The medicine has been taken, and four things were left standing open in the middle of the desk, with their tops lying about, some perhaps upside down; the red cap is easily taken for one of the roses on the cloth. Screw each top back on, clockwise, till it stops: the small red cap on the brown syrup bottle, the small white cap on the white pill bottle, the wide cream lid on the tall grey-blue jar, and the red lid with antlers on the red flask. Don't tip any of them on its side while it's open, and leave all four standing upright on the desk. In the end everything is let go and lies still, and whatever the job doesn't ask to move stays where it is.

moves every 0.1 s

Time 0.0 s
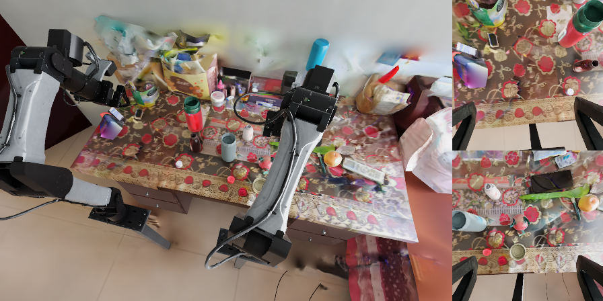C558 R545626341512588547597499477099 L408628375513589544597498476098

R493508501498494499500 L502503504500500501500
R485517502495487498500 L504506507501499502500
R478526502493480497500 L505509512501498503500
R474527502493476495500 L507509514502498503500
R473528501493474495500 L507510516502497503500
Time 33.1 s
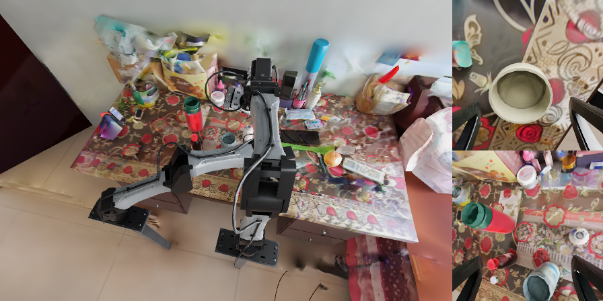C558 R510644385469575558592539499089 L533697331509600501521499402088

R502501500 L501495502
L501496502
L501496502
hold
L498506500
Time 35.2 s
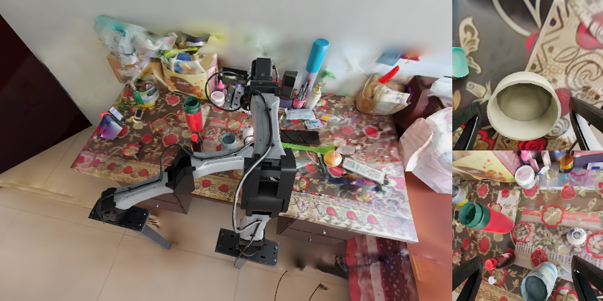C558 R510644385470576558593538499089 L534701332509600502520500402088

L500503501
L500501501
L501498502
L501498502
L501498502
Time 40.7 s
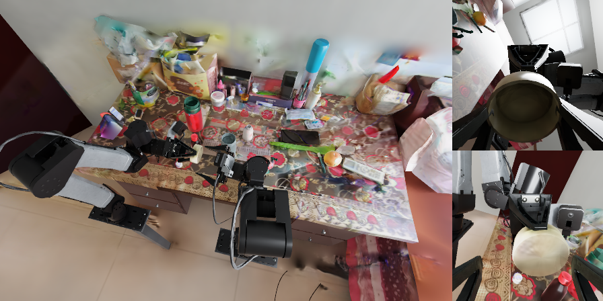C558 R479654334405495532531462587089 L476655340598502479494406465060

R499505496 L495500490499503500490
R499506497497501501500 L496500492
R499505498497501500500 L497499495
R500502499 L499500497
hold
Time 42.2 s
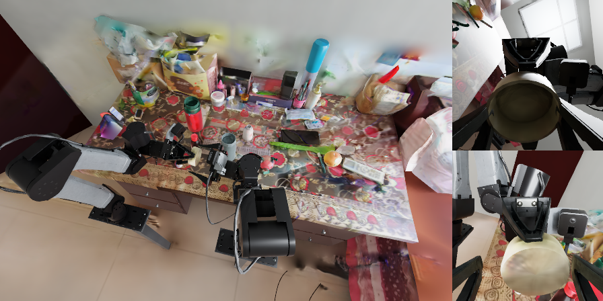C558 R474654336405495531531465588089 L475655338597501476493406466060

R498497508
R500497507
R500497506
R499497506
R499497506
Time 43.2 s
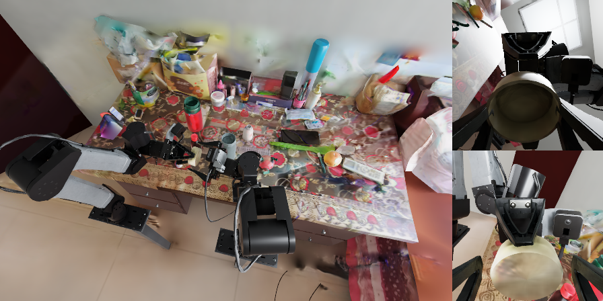C558 R473653338405494532532464588079 L475655338597501476493406466060

R500500500500499500460
R500500500500499500460
R500500499500499500460
R500500499500499500460
R500500499500499500460
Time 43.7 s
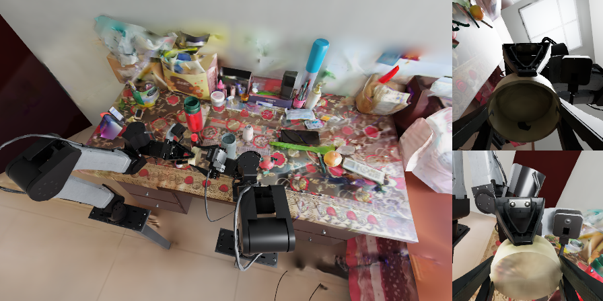C558 R473653338405494532532465588061 L475655338597501476493406466060

L499500501500500500525
L498500501500500500525
R504500498 L495500501501500500521
R508500497500501498490 L492500502
R515501494499502497490 L485500504503497499500
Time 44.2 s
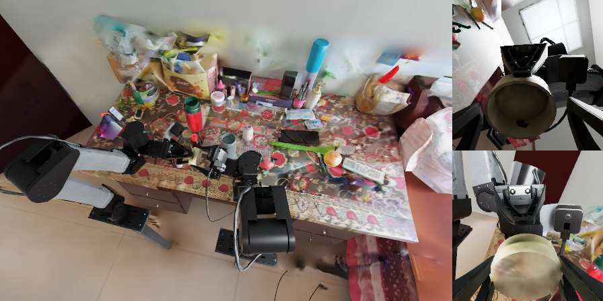C558 R475654338405496532531469590061 L474654339598501478494406466084

R520498492503502496490 L480501504504495499500
R519498494506502494490 L482506504506492499500
R516501497505502494490 L487509505509490499500
R513496503508503492490 L494515507511487501500
R511493508509503491490 L498516512513483501500
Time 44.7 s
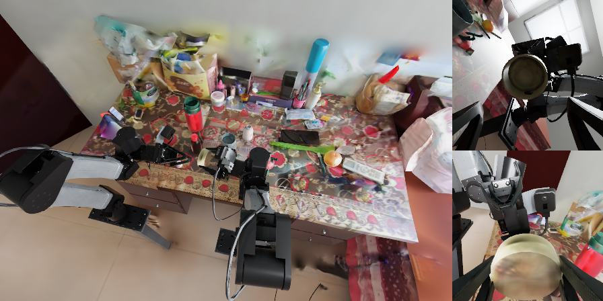C558 R481655337407503536534474590061 L469657339599502486497409459084

R509491512512504490490 L503518515516481502500
R509490515513504488490 L506521516516479504500
R508492518510505486490 L510522517517478506500
R509491520511505484490 L511524519518477507500
R509490521512505482490 L512523521518476509500
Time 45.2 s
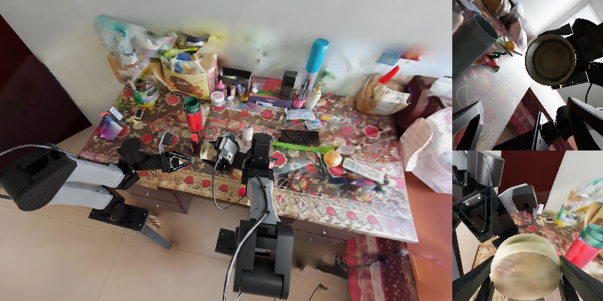C558 R484653343409516539534473590061 L472666341599508511513420442084

R508493521511504480490 L511524521517475510500
R508496521508503479490 L511521521518474511500
R509498521507501477490 L511522522518474512500
R508499519506499476490 L511520522517473513500
R509499518505498475490 L511519522517473513500
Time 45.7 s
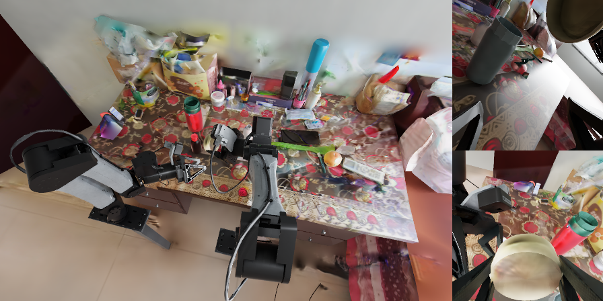C558 R487651350417538541530469590061 L478676343592519535539437432084

R510501517504497474490 L513512523518473512500
R511502517503496474490 L515507524519473510500
R513504516502494474490 L515505521519473510500
R514505516500494473490 L514507519518473510500
R516506515499493473490 L513507517518472510500
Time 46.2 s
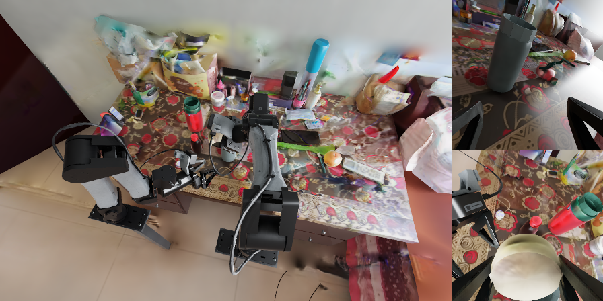C558 R491651356431564533516469594061 L486682345577522560563461433084

R517508515499492473490 L512507516518472510500
R519510515498492473490 L510508514517473510500
R520512514496491473490 L509508513517473509500
R521514513495491473490 L508508512516473509500
R522515514495490473490 L507509512515474510500
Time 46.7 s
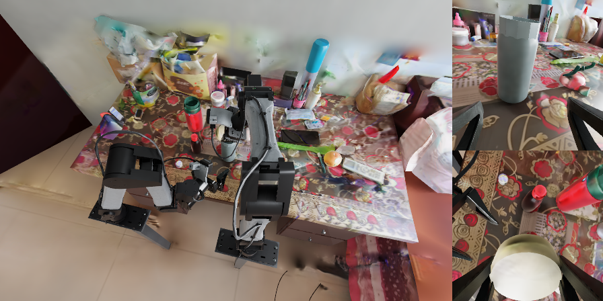C558 R498654361452585520499477597061 L493686348555515583584483448084

R523516513494490473490 L505508513514475510500
R524516513494490473490 L505509514512477510500
R524516513493490474490 L504510516510480509500
R523515511493491476490 L504509516508483507500
R519512509495492481490 L502508513506487506500
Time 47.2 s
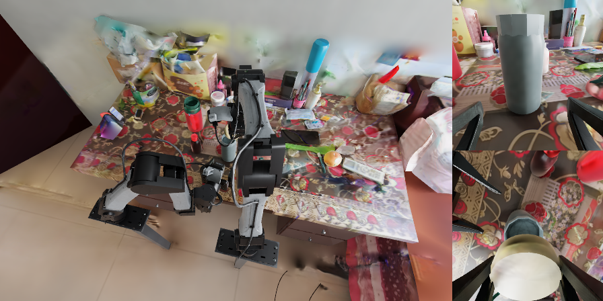C558 R506659367478597507486490598061 L497689353533506594594498467084

R516509505496493484490 L502507513504491505500
R513507503497493487490 L501505514502494503500
R510506502497494489490 L501505515501495501500
R508507501496494490490 L501505514501496500500
R507506501496494491490 L503507513501497500500
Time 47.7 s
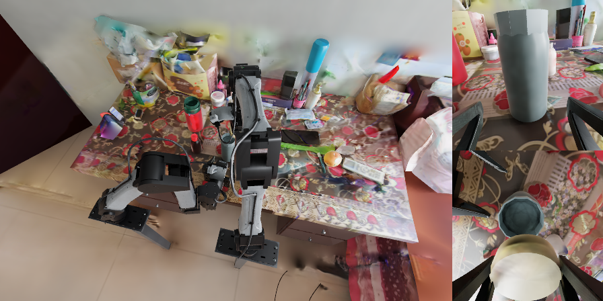C558 R510661369492600503481496598061 L497689356528505596596503472084

R507506502496494492490 L503507513
R507506501496494492490 L504506512
R505505500497495494490 L504505509
R502504498498495496490 L504504506
R501502497498496497490 L504504504
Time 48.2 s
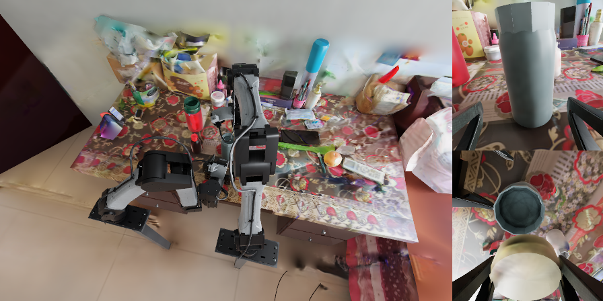C558 R512662371498600500479499598061 L497690359526504597597503474084

R500502497498496498490 L504504504
R500502497498496498490 L504504504
R499502497498496499490 L504504504
R499502498498497499490 L502504503
R500502499 L501502502
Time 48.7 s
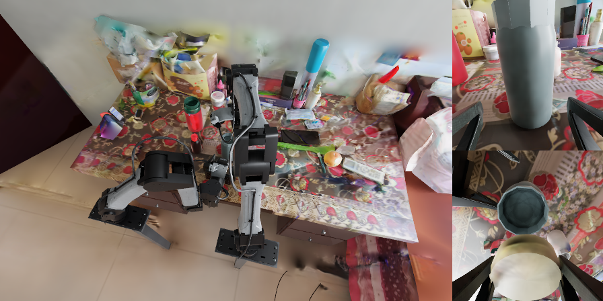C558 R512662370499600499477501597061 L498691359526504597597503474084

hold
hold
hold
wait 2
L504500509501499500500
L508500516
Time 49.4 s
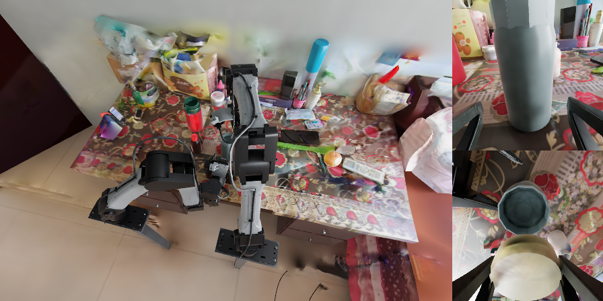C558 R512663370499600498476501597061 L499691361525503597597502475084

L508501516502500501500
L507500514
L506502511
L506500511
L505501509
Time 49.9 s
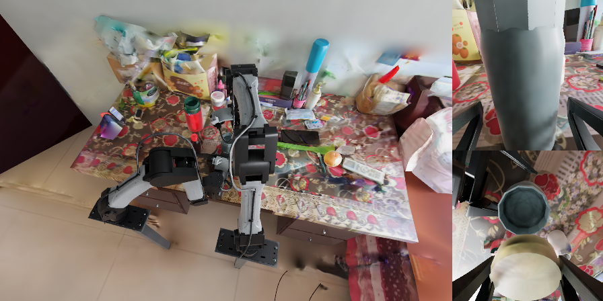C558 R512663370499600498476501597061 L501690367525502597597501475084

L504502506
L504503505
L504503506
L503502505
L502503503
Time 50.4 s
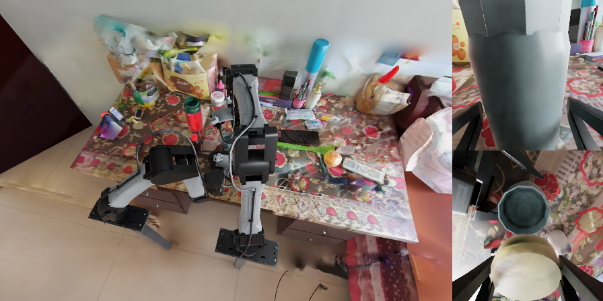C558 R512663370499600498476501597061 L502690370525502597597501475084

L501503501
L501503500
L501503500
L501503500
hold
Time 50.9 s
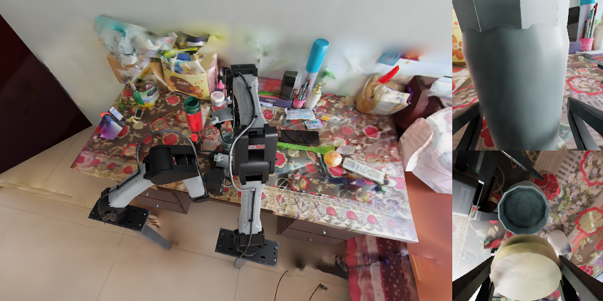C558 R512663370499600498476501597061 L502691370525502597597502474084

hold
hold
L500500500500500500460
L500500500500500500460
L500500500500500500460
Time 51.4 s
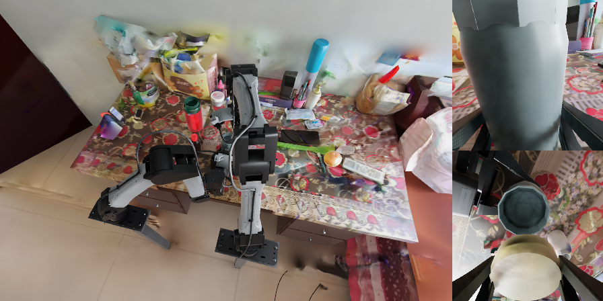C558 R512663370499600498476501597061 L502691370526502597597503474060

L500500500500500500460
L500500500500500499460
L500500500500500499460
L500502500
R501500500 L500504500
L499504500
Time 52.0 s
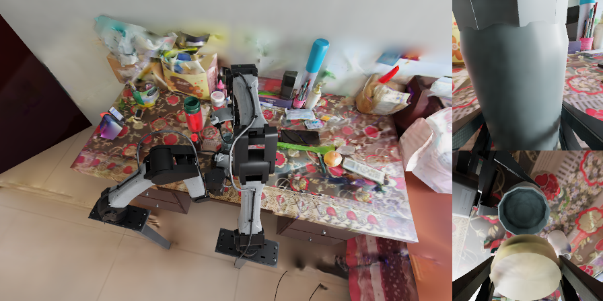C558 R512663370499600498476501597061 L503691370526502597597503474060

L499504499
L499504499
L499504499
L499504499
L499504499
L499504499
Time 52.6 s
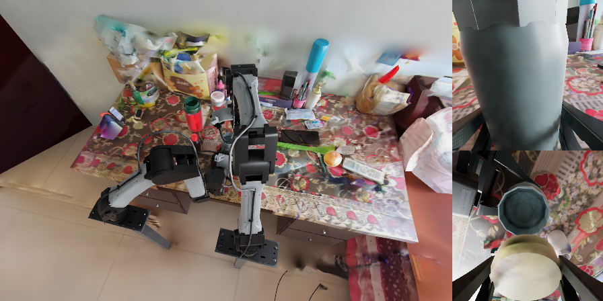C558 R512663370499600498476501597061 L503691370526502597597502474060

L499504499
L499504499
L499504499
L499503499
L499503499
L499503499
R489502496 L499503499
R479505493 L499503499
R471508489 L499503499
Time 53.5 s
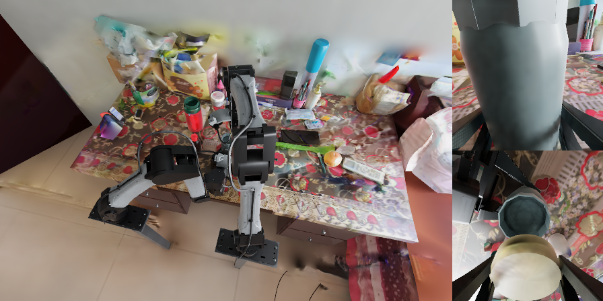C558 R509664369499600497475503597061 L503691370526501597597502474060

R468507487 L499503500
R478501490 L499503499
R489499493503502500490 L499503499
R497501495503502500490 L499503500
R499504495503501500490 L499503500
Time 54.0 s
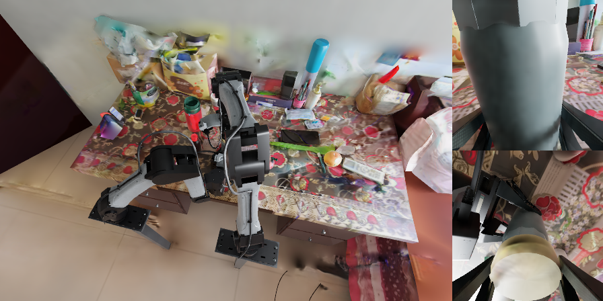C558 R502668367499600496475503597061 L503691370526501597597502474059

R500508495 L499503499
R500509497 L499503499
R501506497 L499503499
R501504497 L499503500
R500506497 L499503499
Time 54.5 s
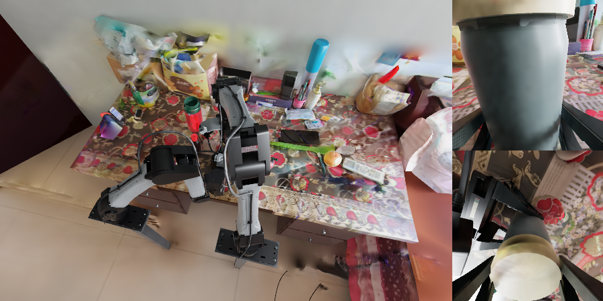C558 R502673367499600497475503597061 L503691370525501597597502475059

R500507497 L499503499
R500507496 L499503499
R500509496 L499503499
R500508496 L499503499
R500508496 L499503499
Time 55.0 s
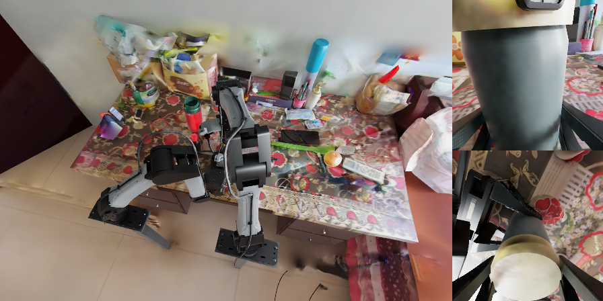C558 R502673367499600499475500597061 L503691370525501597597502475059

R500508496 L499503499
R500508496 L499503499
R500508496 L499503499
R500508496 L499503499
R500508496 L499503499
R500508496 L499503499
R500508496 L499503499
R500508496 L499503499
R500508496 L499503499
R500508496 L499503499
R500508496 L499503499
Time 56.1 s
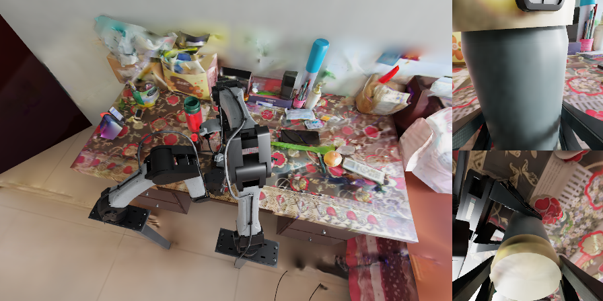C558 R502673367499600500475500597061 L503691370525501597597502475059

R500508497498508499505 L499503499
R500508499498515499500 L499503499
R500508500498527500500 L499503499
R500509500498535500500 L499503499
R500509500497540500500 L499503499
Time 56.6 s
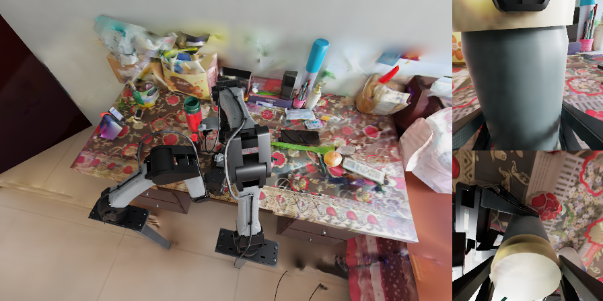C558 R502673367499600501499499600061 L503691370525501597597502475059

R500509500497543500500 L499503499
R500509500497544500500 L499503499
R500509500497545500500 L499503499
R501510500497546500500 L499503499
R501510499497546500500 L499503499
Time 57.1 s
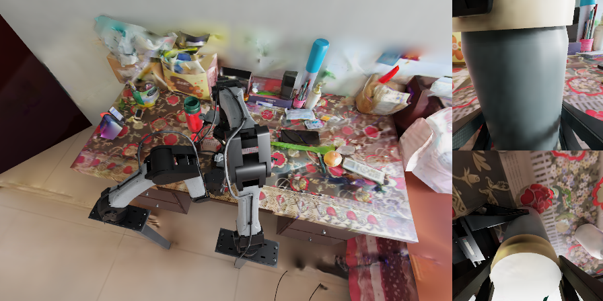C558 R502673368499600502549499587061 L503691370525501597597502475059

R501510499497546500500 L499503499
R501510499497547501500 L499503499
R501510499497535501500 L499503499
R500510498497524501500 L499503499
R499510498497514501500 L499503499
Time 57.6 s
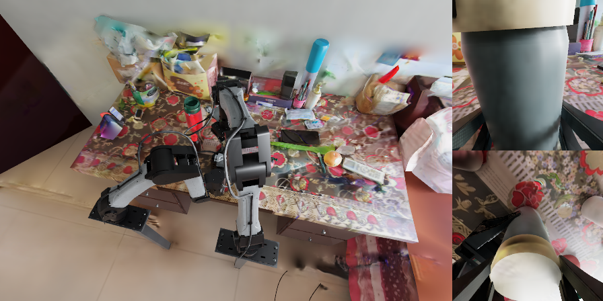C558 R502673368500600502578499562061 L503691370525501597597501475059

R499510498497510501500 L499503499
R499510498497507501500 L499503499
R499510498497506501500 L499503499
R499510498497504501500 L499503499
R499510498497503501500 L499503499
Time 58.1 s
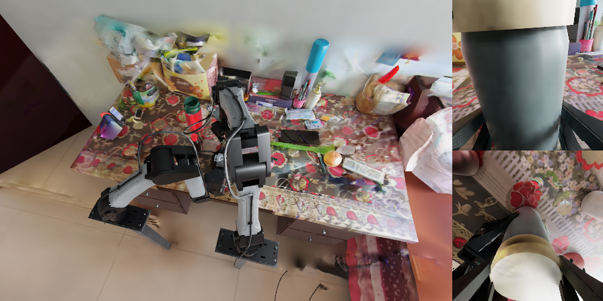C558 R502673368500600502582498558061 L503691370525501597597501475059

R498510498497501501500 L499503499
R498510498497501501500 L499503499
R499510498497501501500 L499503499
R499510498497500501500 L499503499
R499510498497500501500 L499503499
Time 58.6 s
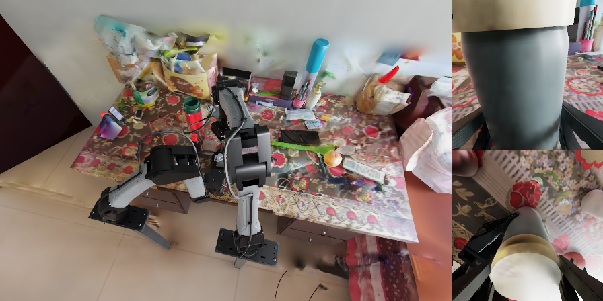C558 R502673369500600502583498556061 L503691370525501597597501475059

R499509498497507501507 L499503499
R500507498497515501500 L499503499
R500507498497534501500 L499503499
R501507499497550501500 L499503499
R501507498497562502500 L499503499
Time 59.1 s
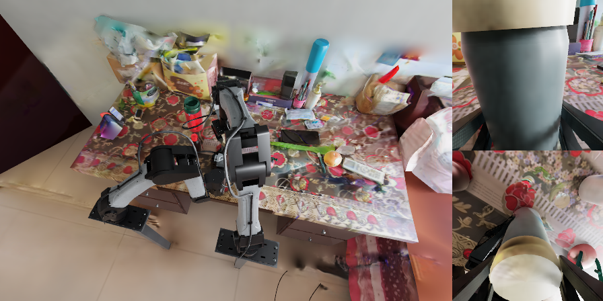C558 R502673369501600502594498534062 L503691370526501597597501474059

R501507497497571502500 L499503499
R500498498497559502500 L498503500
R499490497497544503500 L497503500
R497490497498527504500 L497503501
R495490496499515504500 L497503501500499503490
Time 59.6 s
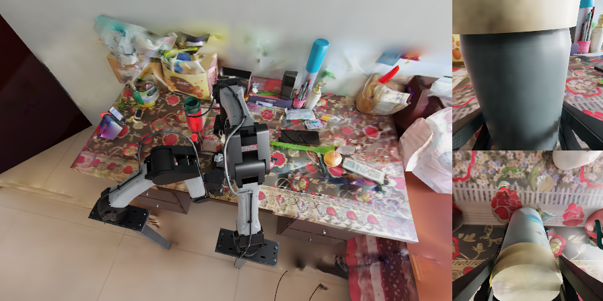C558 R503674369503600500599497484061 L503691370527501596596500473059

R496490497500508503500 L497503501500499503490
R496490498500506503500 L497503501500499503490
R496490498500505503500 L497503501500499503490
R496490498501504503500 L497504501500499503490
R496490499501503503500 L497504501500499504490
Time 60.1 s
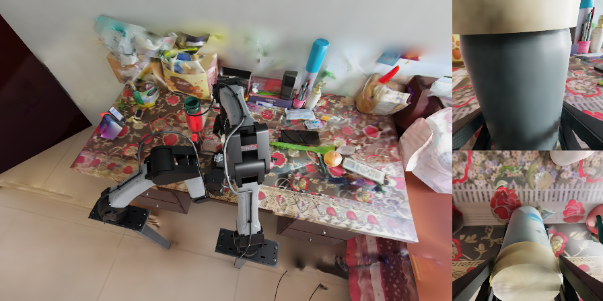C558 R503674369503600499598497480061 L503691370527501596596499473059

R496491499501503503500 L497504501500498504490
R496491500502502503500 L497504501500498504490
R496491501502501503500 L496503502500498504490
R496492502503500503500 L495503502500498504490
R497492502503500502500 L496503502500498504490
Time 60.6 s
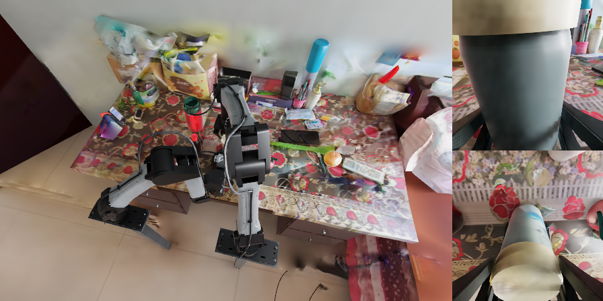C558 R504674368502600497597497477061 L504691369528501596596499472059

R497492502503500502500 L495503502500498504490
R497492502503500502500 L495503502500498504490
R497492502503499501500 L495503502500498504490
R497493501 L495503502500498504490
R497493502 L495503502500498504490
R497493501 L495503502500498504490
R497493501 L495503502500498504490
R498493501 L495503502500498504490
R498493501 L495503502500498504490
R498494501 L495503502500498504490
R498494501 L495504502500498504490
R498495501 L495504502500498505490
R499496501 L495505502500498505490
